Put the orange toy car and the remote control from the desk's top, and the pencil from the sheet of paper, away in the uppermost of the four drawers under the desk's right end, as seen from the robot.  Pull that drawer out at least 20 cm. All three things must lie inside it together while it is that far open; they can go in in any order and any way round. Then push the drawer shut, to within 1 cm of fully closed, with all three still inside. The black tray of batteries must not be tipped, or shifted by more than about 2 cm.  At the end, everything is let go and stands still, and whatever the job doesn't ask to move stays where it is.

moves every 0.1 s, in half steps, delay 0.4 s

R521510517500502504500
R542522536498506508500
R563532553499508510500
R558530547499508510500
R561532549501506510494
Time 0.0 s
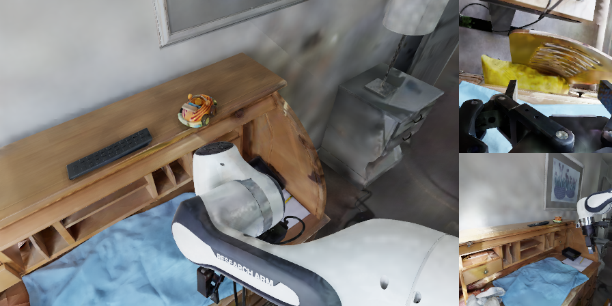C548 R502670302508593463432478430089e574571242

R561534551501506512494
R567538557503506512495
R558532547503506510500
R560532547501506510500
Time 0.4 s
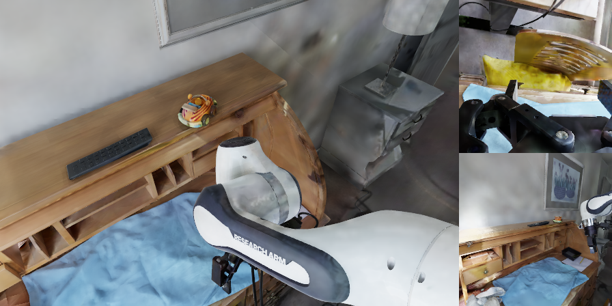C548 R510673309502592461430473434085e575571243

R563534551501506510500
R569538557501506512500
R556532547503506510500
R557534549501506510495
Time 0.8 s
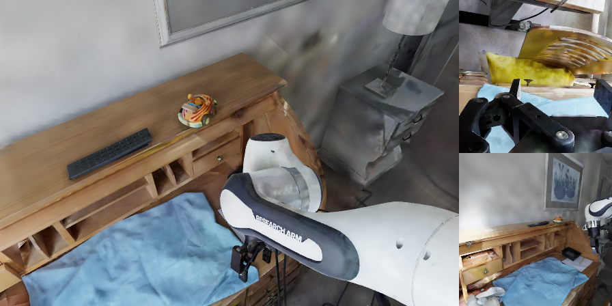C548 R518677315496592460429469437083e575571244

R557534551501506512494
R563536557501508514495
R551528550501506512500
R551528553501508512500
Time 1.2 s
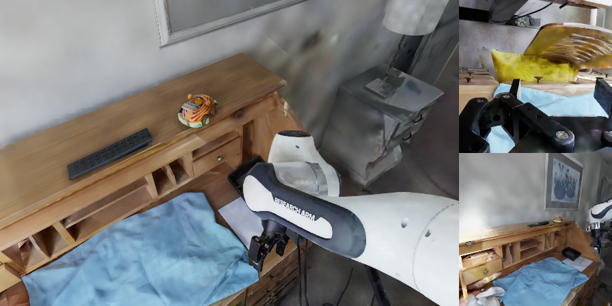C548 R528682323489591460428465440079e575571248

R549528558501508514500
R555532565499510516500
R545526556499508514500
R549528560499508512494
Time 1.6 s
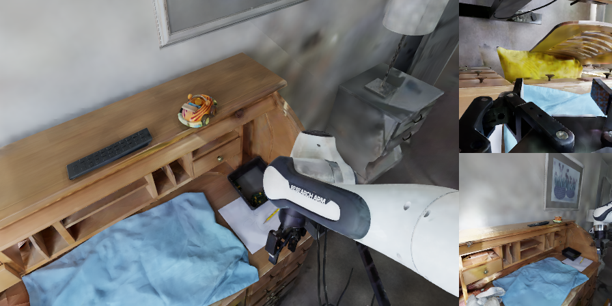C548 R537686328484590460428462442077e574571252

R551530563501508512494
R560532569501510514500
R549528560501508512500
R551532559501508514487
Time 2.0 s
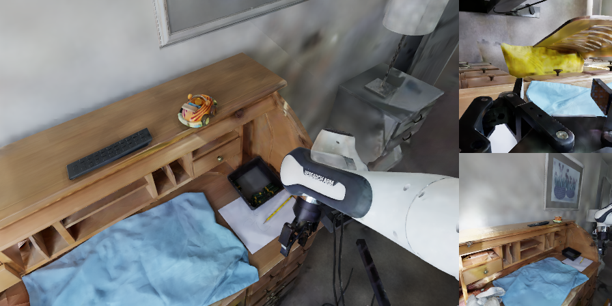C548 R545690335478589460428457446076e572572258

R553534561499508514487
R559538565499510516490
R551532553499508512500
R551536552497508514500
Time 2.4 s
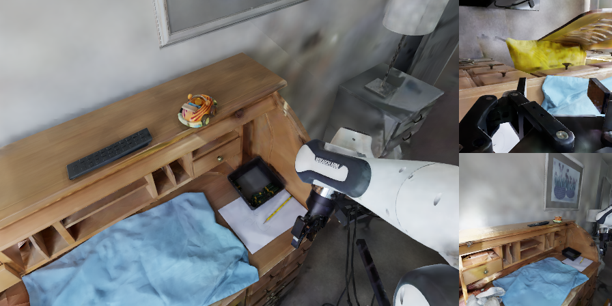C548 R553694342471587461428453449069e570574266

R549540552497508518500
R555546555497508520500
R548538546497506516500
R548546546497506518500
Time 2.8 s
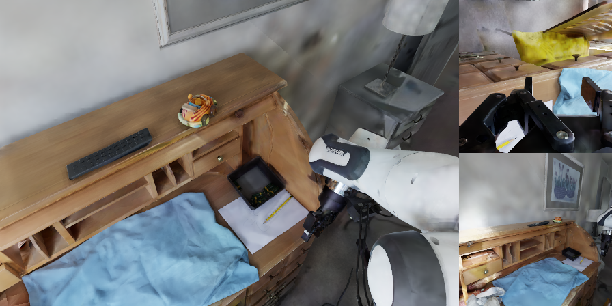C548 R562700349465586463428450453058e567577276

R544550546497508520500
R549558550497510524500
R540550542499508520500
R540558540499508522500
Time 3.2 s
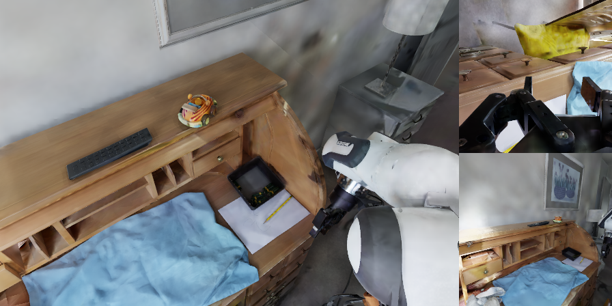C548 R570708356456582464430443457058e567584288

R536564540499508524500
R536570542499508526500
R530558535499506522500
R530564533501508524500
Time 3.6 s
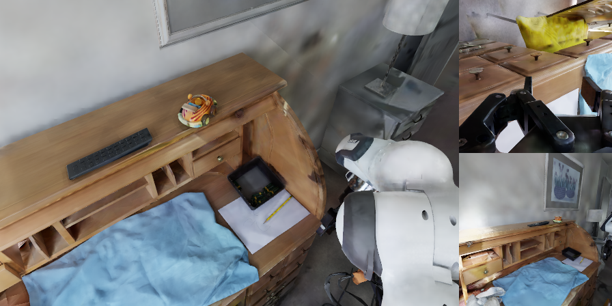C548 R576715360448578466432438461058e569591298

R526568531501508526500
R528576533502510530500
R523562527501508524500
R521570525501508526500
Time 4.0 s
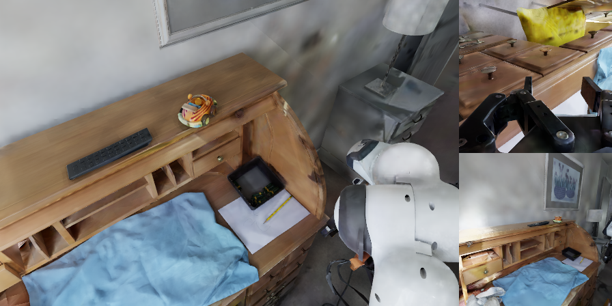C548 R582726363438572468438431464058e574602308

R517574523503508528500
R517578523504508530500
R515566521503508526500
R515560519503508524500
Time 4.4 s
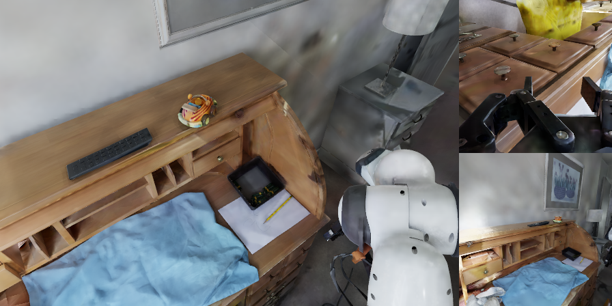C548 R586736365431566471443425467058e580612314

R511550519503506522500
R507542520505506520500
R505534518505506518500
R505528516505504516500
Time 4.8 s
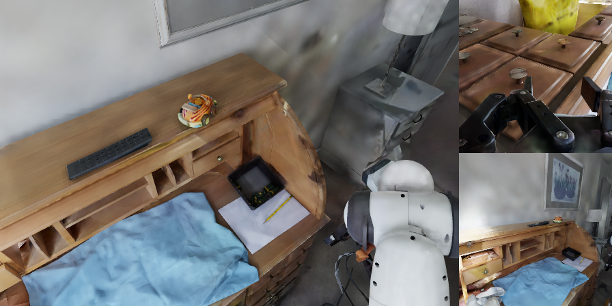C548 R589748366422557474450419469058e588624319

R505520514505504514500
R505516514505504514500
R503514514503504512500
R503512514503504512500
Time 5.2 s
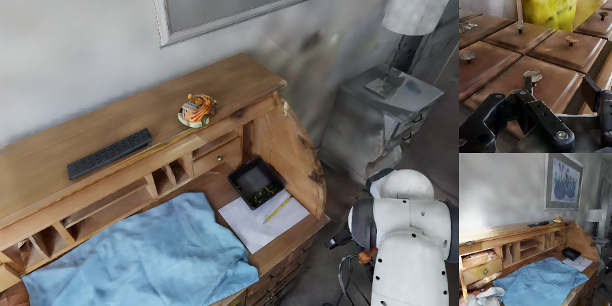C548 R590754366419553476454416470058e592631320

R503514512503504512500
R501508512505504512500
R501504512505504510500
R501498510504504508500
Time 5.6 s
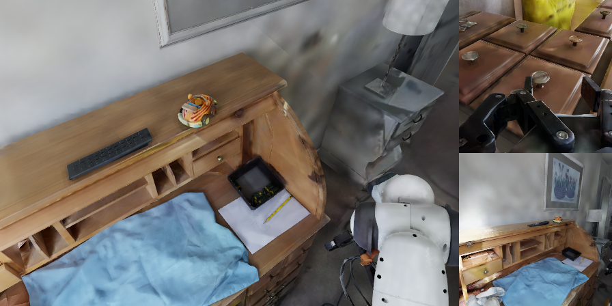C548 R590757367417551476456415470058e594636321

R499494510502502508500
R499492510502502508500
R499492510502502506500
R500494508502502506500
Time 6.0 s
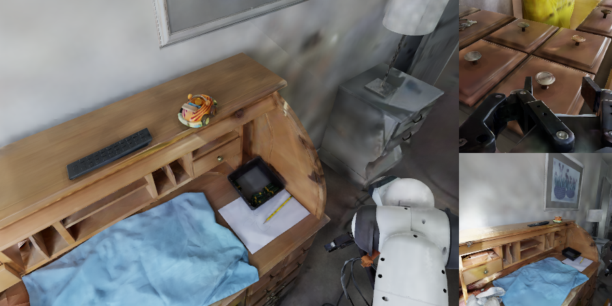C548 R591759367416549477458414470058e596639321

R500496504
hold
hold
hold
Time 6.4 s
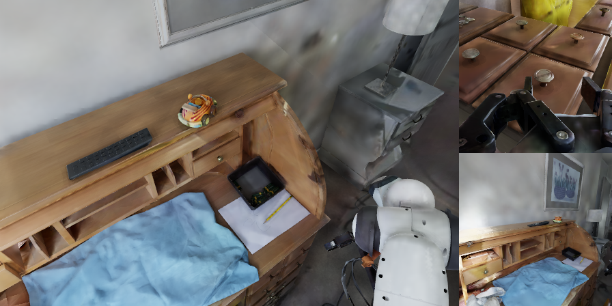C548 R591758368415547478460414470058e597639320

hold
hold
hold
hold
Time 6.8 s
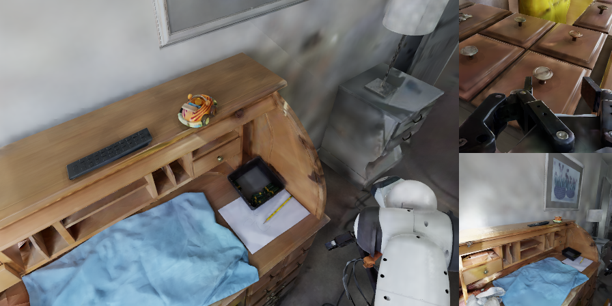C548 R590758368414546479461413469058e597641321

R480512499
R460524498
R440536497498500500500
R432548493496500500500
R428554494
R430554494496502496500
R442544495
R454534496498502494500
R470524498498502494500
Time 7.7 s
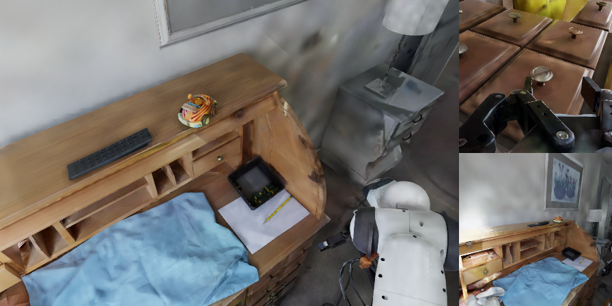C548 R580763368412543477465411470058e594643322

R478518499500502494500
R486514499500504492500
R492514498500504492500
R494512496498502492460
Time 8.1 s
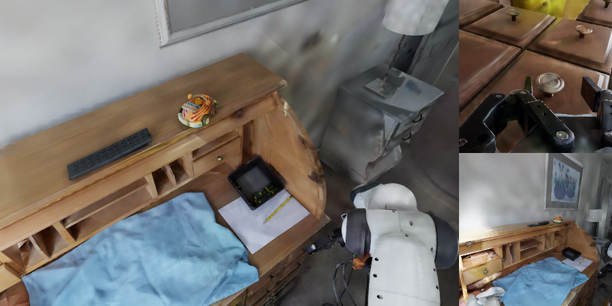C548 R572767368412541477466411470058e592645323

R496510494498502492460
R496510496498502492460
R496510496498502492460
R492500492498500496466
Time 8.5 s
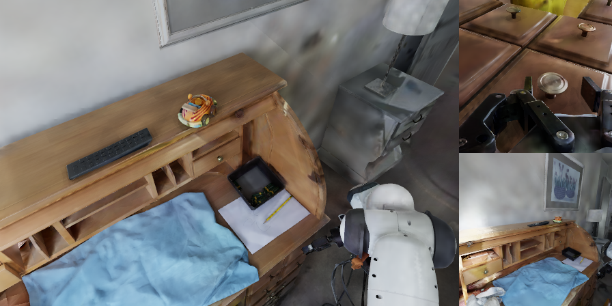C548 R571768368412542477466411470050e591645323

R492500492498500496467
R492500492498500496467
R492500492498500498467
R492500492
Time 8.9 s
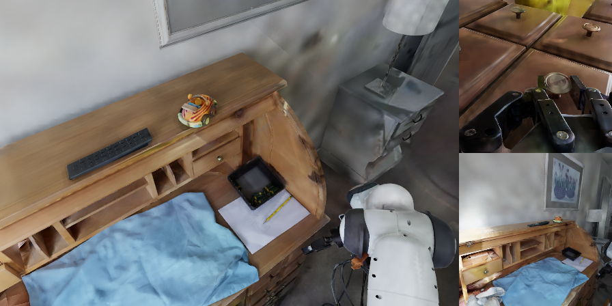C548 R572769369413543478464412470033e591645323

R492500492
R492500492
R492500492
R503500476
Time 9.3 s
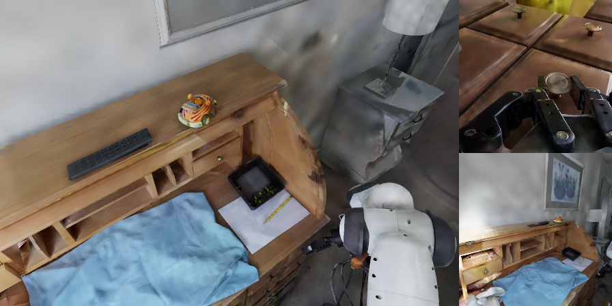C548 R572769369413545479462412470033e591644323

R516500459
R535500436
R552498413
R550498417
R555498409
R559498403
R552498413496494502490
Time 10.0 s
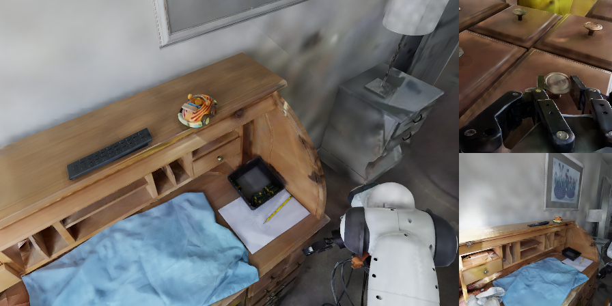C548 R574769366413545480461413471033e592643323

R557498407496492502490
R561498401498492502490
R552498413498492502490
R557498407498492502490
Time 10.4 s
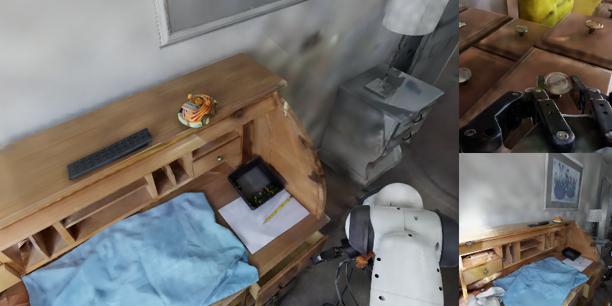C548 R581769357413545481461413472033e594640322

R561498401498492502490
R552498413498492504490
R555498407498492504490
R559498403498492504490
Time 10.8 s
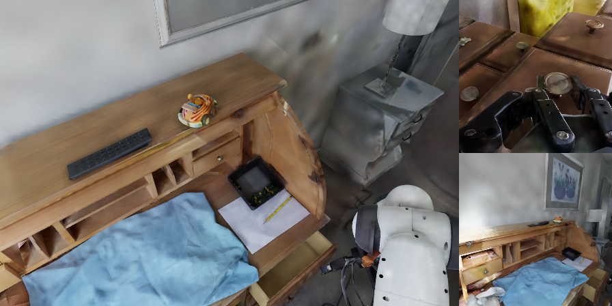C548 R588769348413546481460413472033e597638320

R552498413498492504490
R552498413498492504490
R550498417498492504490
R546498422498492504490
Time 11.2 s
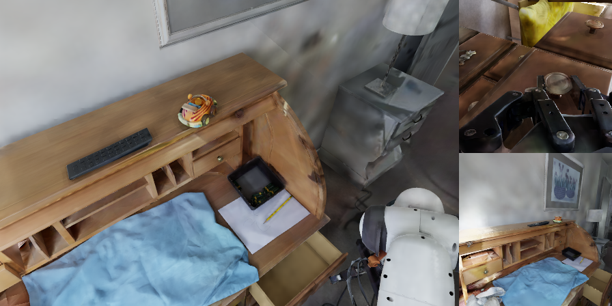C548 R594769340413546482460413472033e600637319

R540498428498492504490
R537498434498490504490
R531498440498490504490
R527498445498492504490
